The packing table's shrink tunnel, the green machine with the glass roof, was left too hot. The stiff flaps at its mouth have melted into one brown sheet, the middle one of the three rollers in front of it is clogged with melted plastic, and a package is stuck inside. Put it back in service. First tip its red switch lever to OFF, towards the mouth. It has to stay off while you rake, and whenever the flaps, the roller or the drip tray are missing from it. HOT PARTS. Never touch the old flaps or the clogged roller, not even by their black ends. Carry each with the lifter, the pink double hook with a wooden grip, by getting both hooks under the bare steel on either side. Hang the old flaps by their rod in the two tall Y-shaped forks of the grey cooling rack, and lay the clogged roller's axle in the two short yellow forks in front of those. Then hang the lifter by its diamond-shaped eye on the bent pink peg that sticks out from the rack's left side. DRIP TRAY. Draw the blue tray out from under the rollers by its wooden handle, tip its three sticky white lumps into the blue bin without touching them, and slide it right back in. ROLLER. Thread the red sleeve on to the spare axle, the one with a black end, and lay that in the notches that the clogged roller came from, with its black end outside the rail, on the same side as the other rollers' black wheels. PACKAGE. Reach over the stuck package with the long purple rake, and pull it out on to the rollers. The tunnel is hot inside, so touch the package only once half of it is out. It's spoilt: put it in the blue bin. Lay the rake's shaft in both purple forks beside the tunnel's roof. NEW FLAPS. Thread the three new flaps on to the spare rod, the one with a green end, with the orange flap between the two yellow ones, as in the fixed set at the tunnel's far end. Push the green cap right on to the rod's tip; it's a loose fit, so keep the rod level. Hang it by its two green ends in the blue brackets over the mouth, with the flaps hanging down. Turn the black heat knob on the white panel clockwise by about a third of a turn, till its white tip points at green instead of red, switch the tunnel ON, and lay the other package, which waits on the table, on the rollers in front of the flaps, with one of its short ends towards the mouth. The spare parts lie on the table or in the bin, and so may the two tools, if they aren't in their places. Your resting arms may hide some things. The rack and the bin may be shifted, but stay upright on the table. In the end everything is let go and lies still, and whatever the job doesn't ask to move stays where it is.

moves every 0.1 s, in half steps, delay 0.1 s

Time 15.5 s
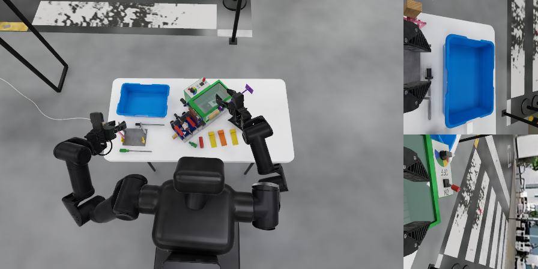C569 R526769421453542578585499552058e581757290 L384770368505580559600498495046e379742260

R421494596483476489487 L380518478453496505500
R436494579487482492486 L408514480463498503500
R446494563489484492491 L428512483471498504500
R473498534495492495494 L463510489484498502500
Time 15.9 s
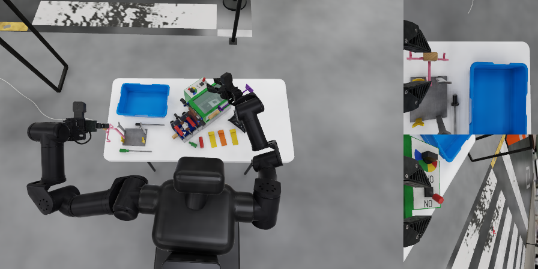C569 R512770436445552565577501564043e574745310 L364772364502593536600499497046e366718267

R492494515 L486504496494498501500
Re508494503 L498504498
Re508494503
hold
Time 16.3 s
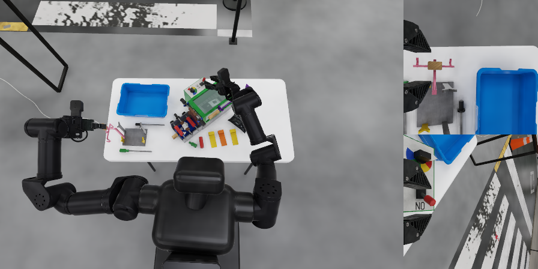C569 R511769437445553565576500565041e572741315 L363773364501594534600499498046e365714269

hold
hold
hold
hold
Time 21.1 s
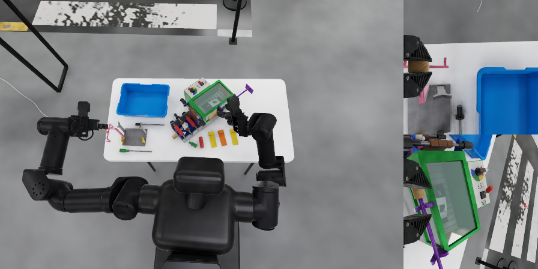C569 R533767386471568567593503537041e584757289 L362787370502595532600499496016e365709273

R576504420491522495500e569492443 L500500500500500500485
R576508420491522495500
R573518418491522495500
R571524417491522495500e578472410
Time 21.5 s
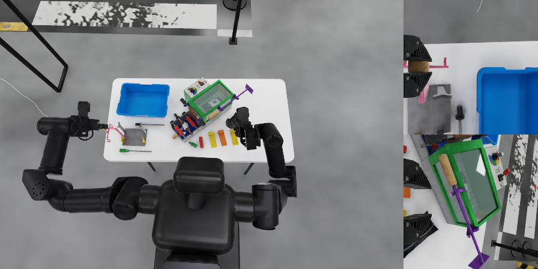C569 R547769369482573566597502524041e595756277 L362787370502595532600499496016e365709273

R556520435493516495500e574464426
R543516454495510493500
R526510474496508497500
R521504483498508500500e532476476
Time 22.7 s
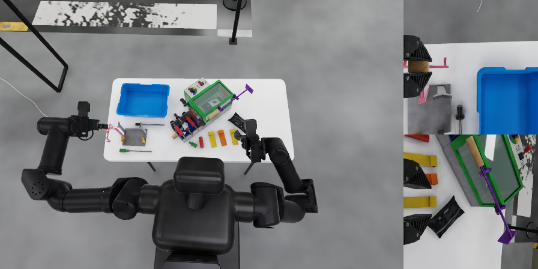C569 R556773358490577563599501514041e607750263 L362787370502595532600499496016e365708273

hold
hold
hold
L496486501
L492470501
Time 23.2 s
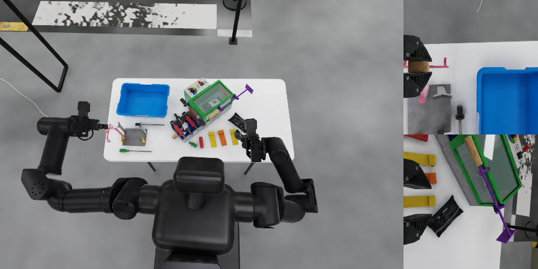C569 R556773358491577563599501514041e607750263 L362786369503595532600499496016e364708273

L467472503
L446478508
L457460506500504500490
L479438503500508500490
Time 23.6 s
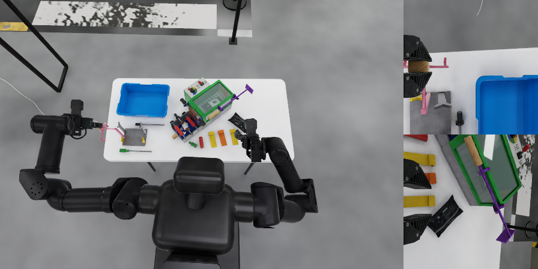C569 R556773358491577563599501514041e607750263 L354781369503595531600499495016e364706274

L497398508504514501490
L501376506504518501490
L524384514504528501490
L543410512502536498490
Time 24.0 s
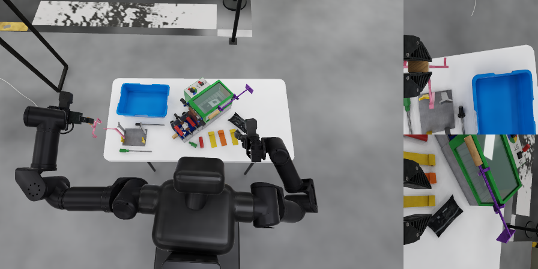C569 R556773358491577563599501514041e607750263 L354759370507595532598499481016e364703275

L572446509500550498490
L591466513502562500490
L609486512500570500490
L611494512500572500490
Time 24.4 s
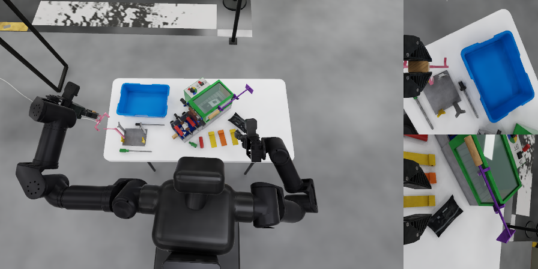C569 R556773358491577563599501514041e607750263 L371751372520594527582498443016e365701278

L611500512500572502490
L611502512500570502490
L617504513500570500490
L620506512498570500490
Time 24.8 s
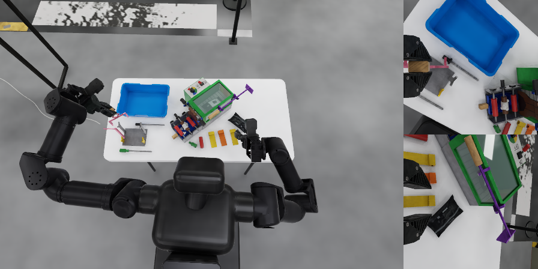C569 R556773358491577563599501514041e607750263 L395751376530594514544500410016e367697285

L624512512498568500490
L629516513500566500490
L629522513500562500490
L632526511498560500490
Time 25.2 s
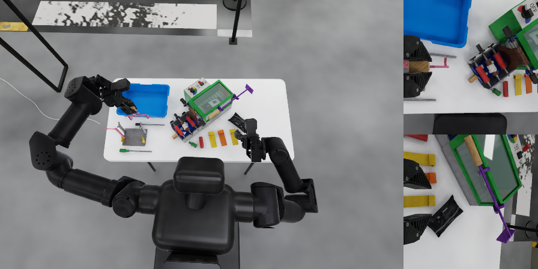C569 R556773358491577563599501514041e607750263 L422753379534594499497500400016e374691300

L632528511498558500490
L633530514500556500490
L633530514500556500490
L633528514500556500490
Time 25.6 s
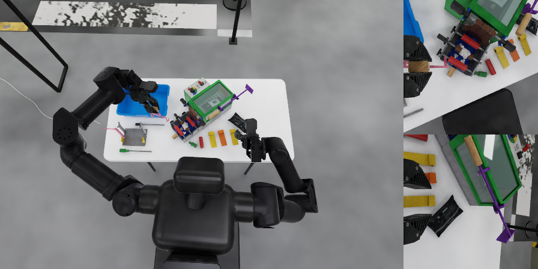C569 R556773358491577563599501514041e607750263 L446758381531594487461500408016e387688316

L627526515500554500490
L621524516500550500490
L595520514500538500490
L573516511500530500490
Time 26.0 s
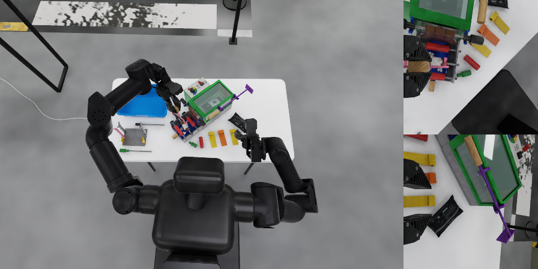C569 R556773358491577563599501514041e607750263 L474764383523594475428500431016e409691333

L535508507500516500490
L514502504
L495498503
hold
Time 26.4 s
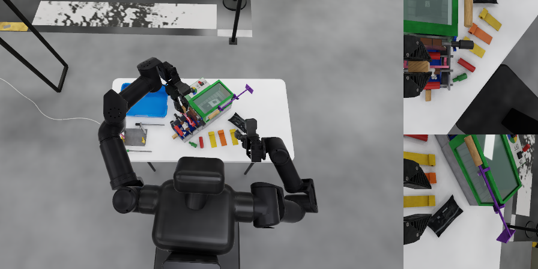C569 R556773358491577563599501514041e607750263 L478765384522594474423500436016e419694337

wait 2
L518496513
L539496526
L550496530502500500490
L542496530
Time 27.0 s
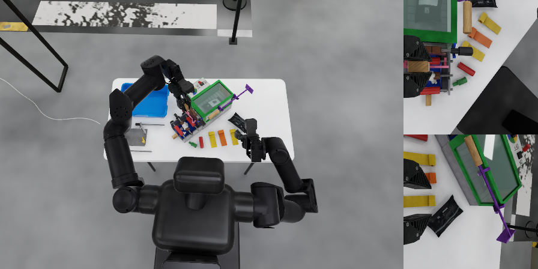C569 R556773358491577563599501514041e607750263 L484764388521594474423500436016e426695338

L523482520
L509472509
L501468504
L502470502
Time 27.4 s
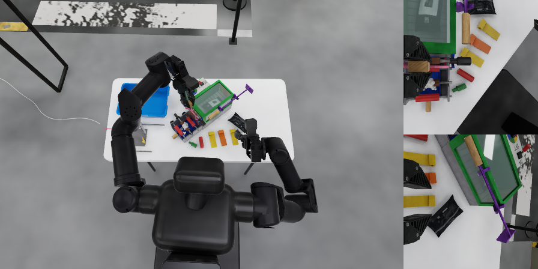C569 R556773358491577563599501514041e607750263 L487760391521594474423500436016e432695339

L502478500
L502484500
L502490502
L502494500e500488498
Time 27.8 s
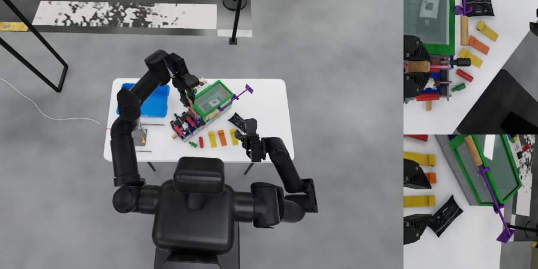C569 R556773358491577563599501514041e607750263 L487757391521594474423500436016e432694339

L502496500e500488498
hold
hold
L502496502
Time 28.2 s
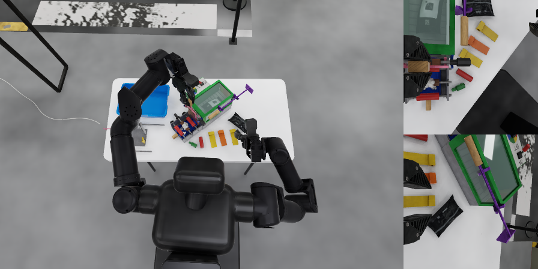C569 R556773358491577563599501514041e607750263 L487757390521594474423499436016e432693339

hold
hold
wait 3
L496480497
L495460495
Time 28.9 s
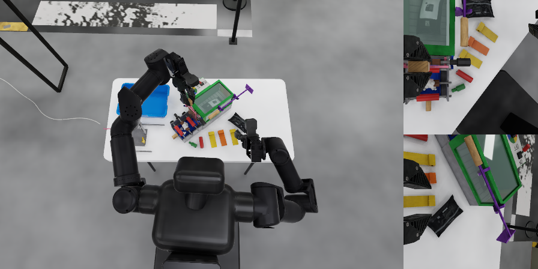C569 R556773358491577563599501514041e607750263 L487756391521594474423500436016e432692339

L476464482
L460480470
L432490470502494500490
L418490478502486500490
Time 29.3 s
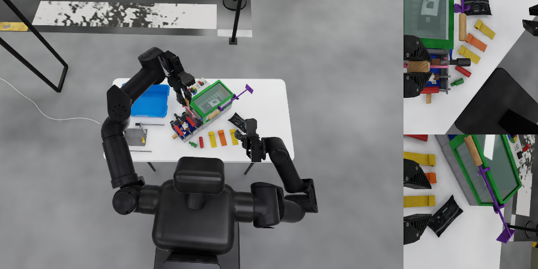C569 R556773358491577563599501514041e607750263 L481751387522594475424500435016e422686336

L404486490500478502490e416466463
L403486498500476502490e429470461
L400488504500474502490
L402488504500472500490
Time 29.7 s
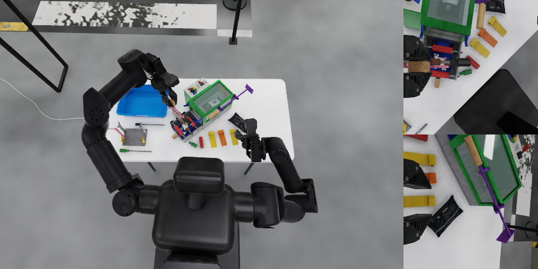C569 R556773358491577563599501514041e607750263 L460748385525595479436500423016e404681328

L405490502500472500490
L402490504500472500490
L402496504500472500490
L402500504500472500490
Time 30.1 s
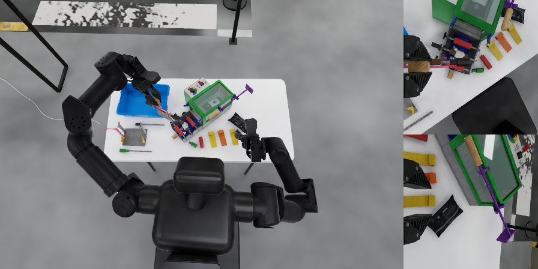C569 R556773358491577563599501514041e607750263 L441746386529594484453500412016e392680320

L403506502500472500490
L401508502500472500490e463500462
L402512504500472500490e468500467
L400514506500472502490
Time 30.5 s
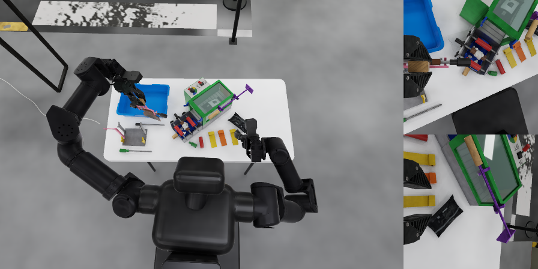C569 R556773358491577563599501514041e607750263 L422747387531594490470500405016e384682313

L400516506500472500490
L400516504500472500490
L410516495500474500490
L419518484500476500490
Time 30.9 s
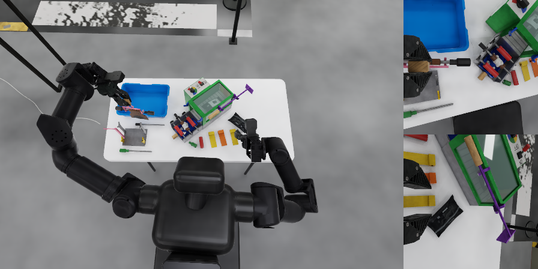C569 R556773358491577563599501514041e607750263 L402751387533594496489500401016e379684307

L447518462500486500490
L472516443500494500490
L493520440
L500526447
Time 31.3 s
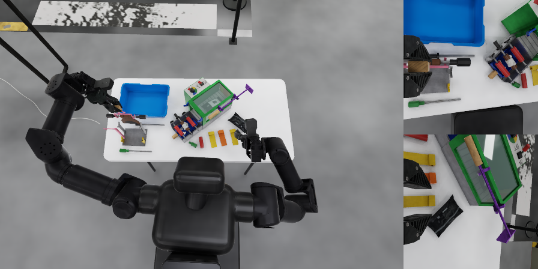C569 R556773358491577563599501514041e607750263 L394755378532595498496500400016e372688297

L503538466
L502544484
L501530494
L499514494
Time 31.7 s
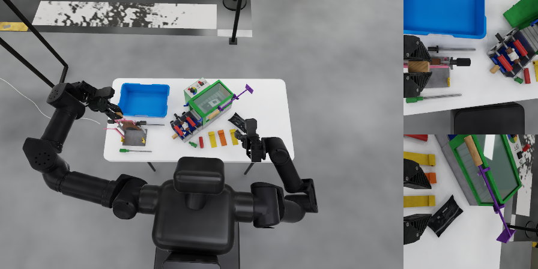C569 R556773358491577563599501514041e607750263 L394761373533594498496500400016e369692292

hold
hold
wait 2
L502516502
L505530505
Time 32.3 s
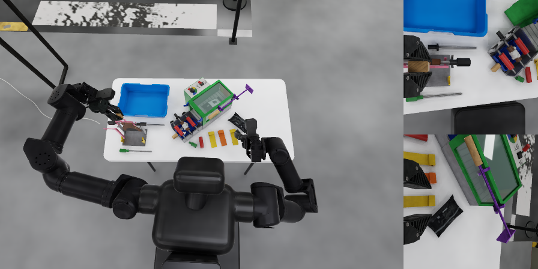C569 R556773358491577563599501514041e607750263 L395762373533594499496500400016e369692292

L504536501
L502534500
L500530500
L500530498
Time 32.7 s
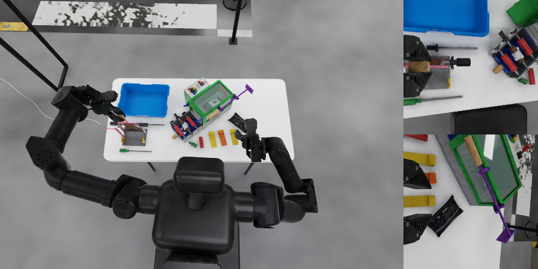C569 R556773358491577563599501514041e607750263 L395768374533594499495500400016e370693293

L498528498
L498526498
L498520498
L500514498
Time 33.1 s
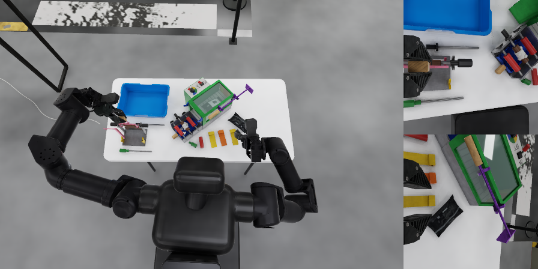C569 R556773358491577563599501514041e607750263 L395773374533594499495500400016e370694294

L500508498
L500504498
hold
hold
L498504498
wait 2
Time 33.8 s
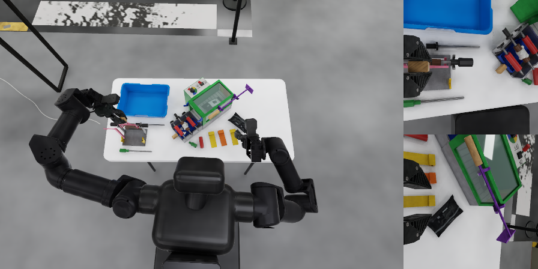C569 R556773358491577563599501514041e607750263 L395774373533594498495500400016e369695293

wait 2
L498498469
L497496437
L508494420
L516490419502504498490
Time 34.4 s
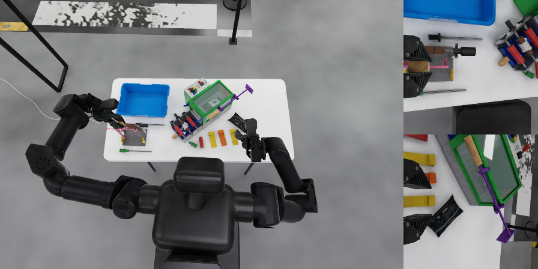C569 R556773358491577563599501514041e607750263 L394775363532595497496498400016e367700284

L545486444502512498490
L570486466502518498490
L602484477502530498490
L623488478502536498490
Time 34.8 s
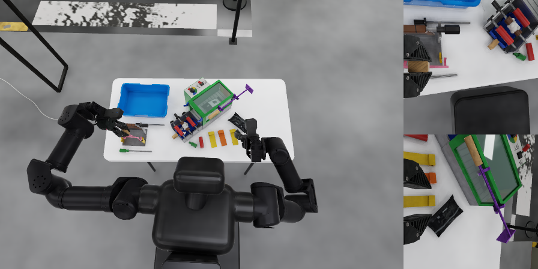C569 R556773358491577563599501514041e607750263 L407772354533594494484500401016e365704279

L634492483502540500490
L634496485500540502490
L628504507498540502490
L627512527498542502490
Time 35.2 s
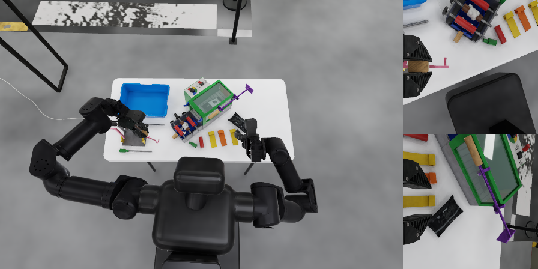C569 R556773358491577563599501514041e607750263 L435771353531594486457501410016e372693294

L611524555500540502490
L605528570500538502490
L597532581500534502490
L597530583500534500490
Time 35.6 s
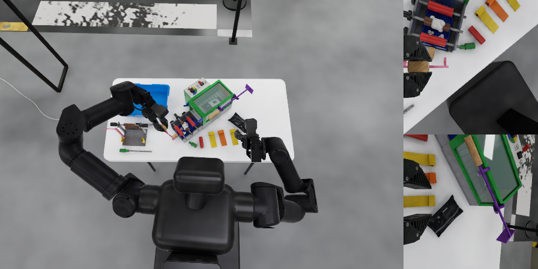C569 R556773358491577563599501514041e607750263 L457775365525595479434500425016e391685319

L577526570500528500490
L562522558500520500490
L532512533500508500490
L512504512
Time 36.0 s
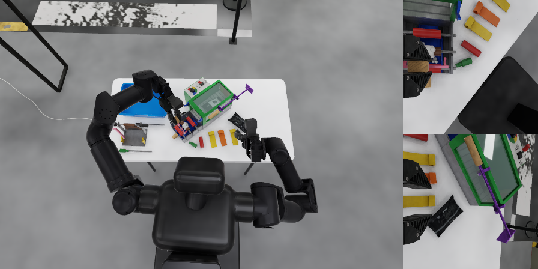C569 R556773358491577563599501514041e607750263 L470780376521594475423500437016e408690333

hold
hold
hold
L502518500
L504540499502502502490
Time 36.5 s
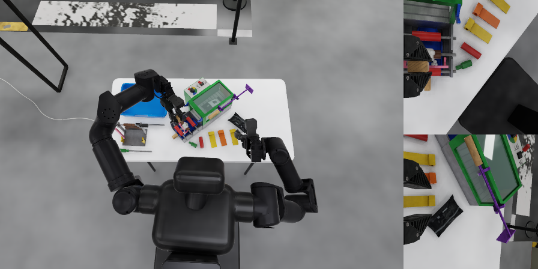C569 R556773358491577563599501514041e607750263 L470780377521594475423500436016e410692333

L503556496
L503556496
L505540505
L514524512
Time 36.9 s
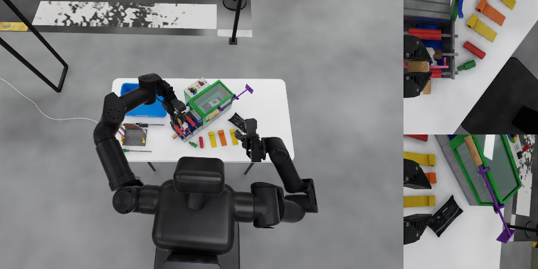C569 R556773358491577563599501514041e607750263 L470789377520595475423500437016e413696335

L522506517
L523496520
L514482512
L507472505
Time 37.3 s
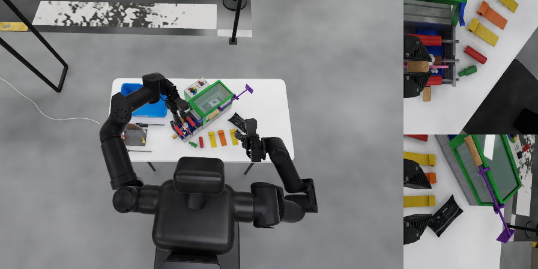C569 R556773358491577563599501514041e607750263 L474790380520595475422500437016e418698336

L502470500
L500472502
L500480502
L502484502
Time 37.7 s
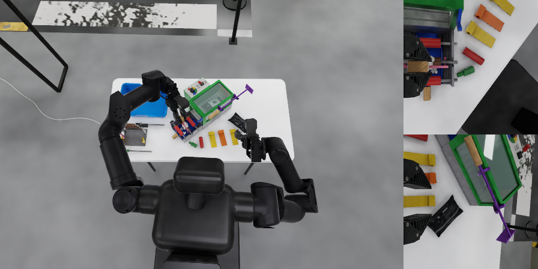C569 R556773358491577563599501514041e607750263 L474785380520595475422500437016e417696336

L502492500
L500496500
hold
hold
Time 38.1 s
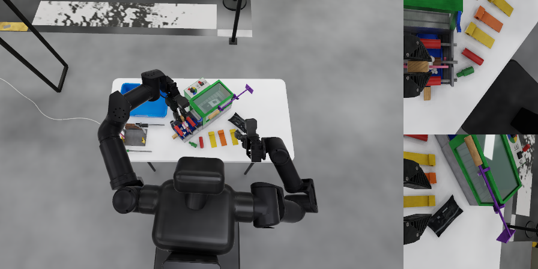C569 R556773358491577563599501514041e607750263 L474785380520595475422500437016e416694336

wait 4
L500472500
L498448498
L490448484500494498490
L479464467500490500490
L457484437500484500490
